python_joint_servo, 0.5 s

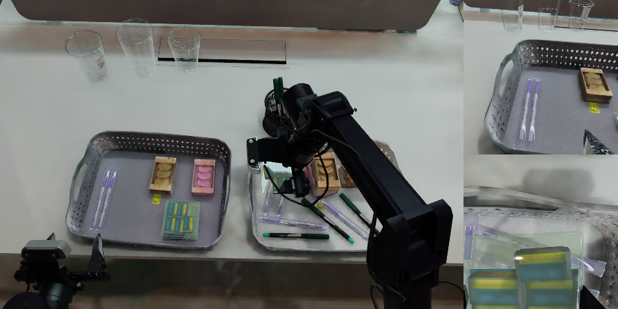R joints 21 127 116 -74 -14 -72, 406 -98 93, -3 26 -96, 100 7 -2, 76. L joints 2 3 1 -11 2 -3, 240 304 120, 97 0 -24, 1 -100 6, 88. Camera 16 5 870, 49 0 -87, 3 -100 1
right.servo_j([0.371, 2.209, 2.017, -1.286, -0.245, -1.252])
right.gripper.move(0.076)
left.servo_j([0.032, 0.046, 0.009, -0.192, 0.041, -0.050])
left.gripper.move(0.088)

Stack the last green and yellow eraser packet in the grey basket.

right.servo_j([0.516, 2.203, 2.071, -1.293, -0.228, -1.083])
right.gripper.move(0.069)
